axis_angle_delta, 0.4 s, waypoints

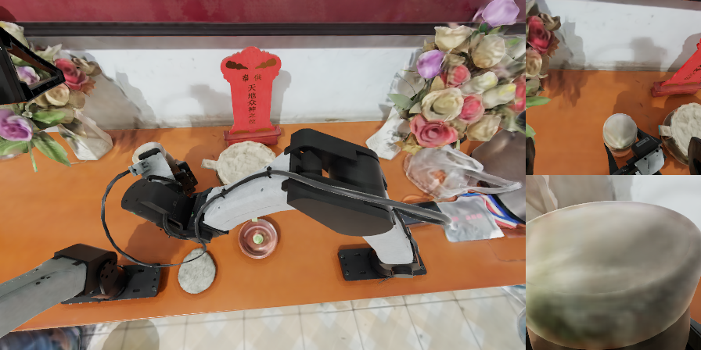R 232 213 118, 86 43 -29, 46 -88 7, 78. L 177 276 405, 78 -12 -62, -5 -99 12, 98. Camera -80 -1 566, 54 -6 -84, -7 -100 3

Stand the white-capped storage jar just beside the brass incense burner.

right position: 0.7 -0.5 -0.7; rotation: 0.85 -0.21 -0.48 4.6; gripper: 3.8
